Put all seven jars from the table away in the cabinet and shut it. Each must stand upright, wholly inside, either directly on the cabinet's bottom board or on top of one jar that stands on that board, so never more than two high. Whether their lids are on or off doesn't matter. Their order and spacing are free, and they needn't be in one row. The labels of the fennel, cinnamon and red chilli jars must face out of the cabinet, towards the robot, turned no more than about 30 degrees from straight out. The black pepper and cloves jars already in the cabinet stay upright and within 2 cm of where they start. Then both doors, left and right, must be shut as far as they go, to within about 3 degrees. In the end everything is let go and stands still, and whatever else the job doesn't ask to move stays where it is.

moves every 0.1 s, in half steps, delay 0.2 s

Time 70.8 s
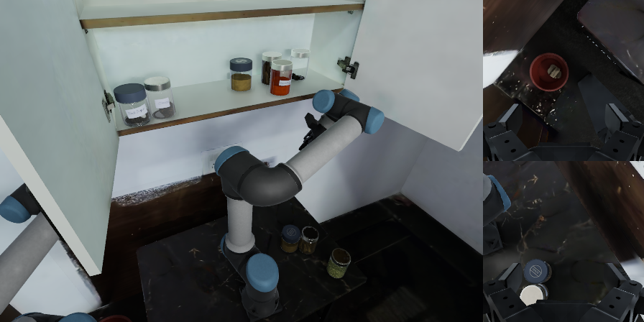C538 R562670466453587490496509599085 L347701401500600499592500462085

R478734489458384532500
R473718483458388536500
R471698477458394538500
R471676473458402538500
R471654473458412538500
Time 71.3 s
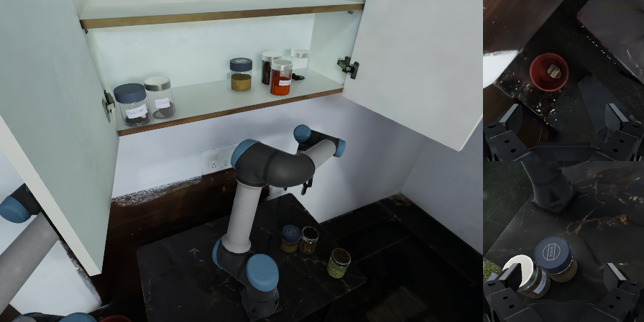C538 R559722464474565428418524551085 L347701401500600499592500462085

R475628475462424534500
R477602477467440528500
R483574481475456521500
R489546487483472513500
R494520496494488506500
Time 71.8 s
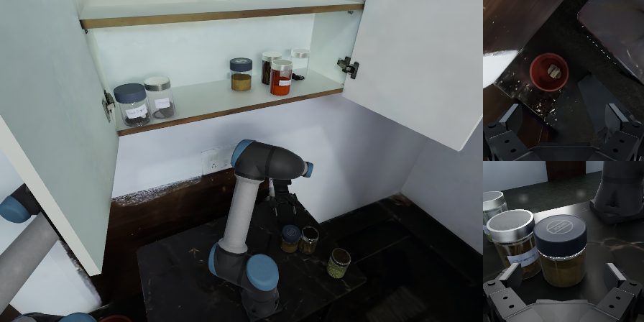C538 R554752459512538408401505489085 L347701401500600499592500462085

R498506498
hold
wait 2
R500510490
R503516482
R505522474
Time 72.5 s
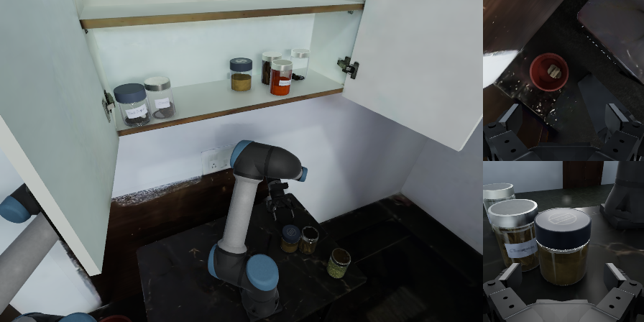C538 R553757457518535408402500481085 L347701401500600499592500462085

R507520474
R507520474
R505514478
R505512478
R505510474
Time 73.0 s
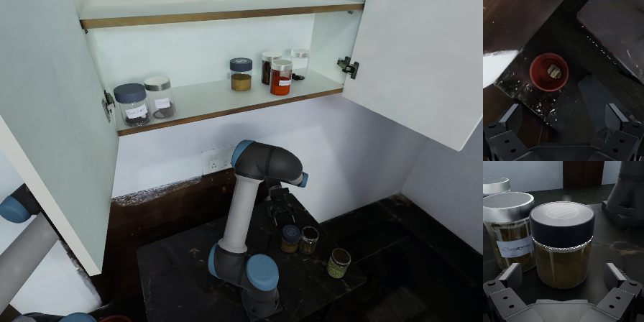C538 R554761452518534408402500480085 L347701401500600499592500462085

R507512470
R507510470
R507512470
R507512470
R507512470
